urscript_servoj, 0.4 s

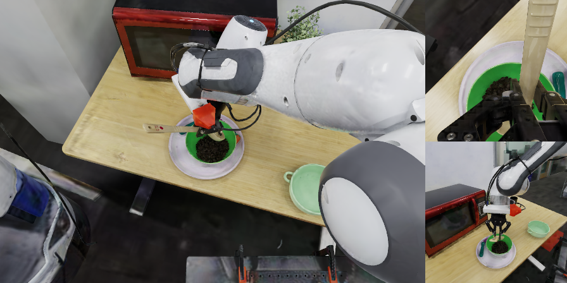R joints 3 16 18 -122 22 132 65, 492 267 159, -19 34 -92, 88 47 0, 20. Camera 82 233 889, 46 -1 -89, -1 -100 0
servoj([0.0565, 0.2762, 0.3188, -2.1250, 0.3888, 2.3081, 1.1383])
rq_move(197)

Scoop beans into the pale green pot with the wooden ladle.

servoj([0.0860, 0.2379, 0.3079, -2.1534, 0.3324, 2.3330, 1.2069])
rq_move(255)
